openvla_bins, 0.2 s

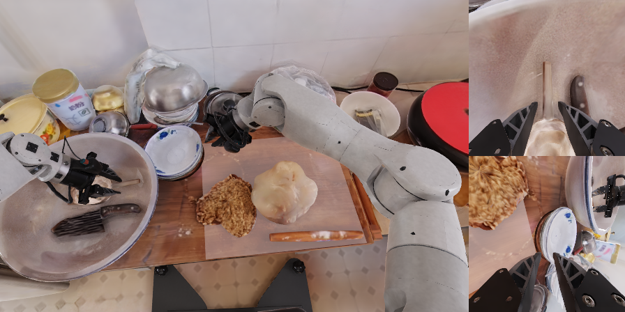R -65 -44 769, -59 35 73, -80 -37 -47, 23. L -353 90 791, 53 38 76, 10 86 -49, 36. Camera 781, 0 -50 -87

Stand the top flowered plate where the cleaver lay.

128 129 128 128 128 128 68 128 128 128 128 128 128 116
